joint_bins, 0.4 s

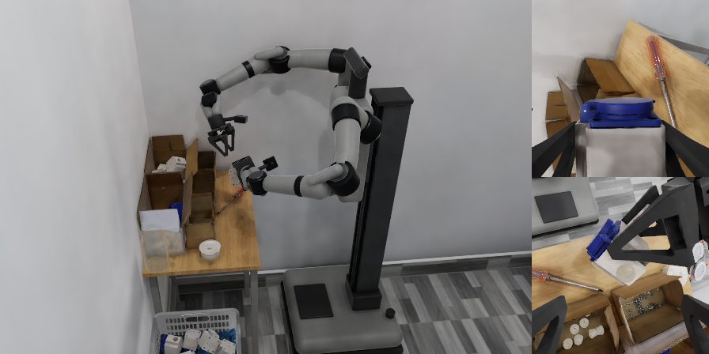R joints -88 19 -89 -50 31 -64 -74, 437 -13 279, -31 41 -86, 28 90 33, 89. L joints -40 64 -54 -114 -24 -38 -23, 385 29 204, 9 -85 -52, -34 47 -82, 64. Camera 489 1576 1247, -10 -82 -56, -99 12 0

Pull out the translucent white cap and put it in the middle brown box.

149 123 146 138 121 117 123 252 128 128 128 128 128 128 128 67
